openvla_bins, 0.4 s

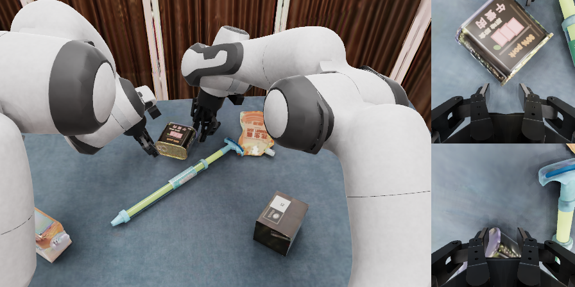R -52 -33 1089, -31 77 56, 46 63 -62, 40. L -187 10 1049, 28 55 79, 46 64 -61, 41. Camera 814, 0 -68 -73

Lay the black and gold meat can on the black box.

128 129 130 128 128 129 120 128 129 129 129 128 127 122
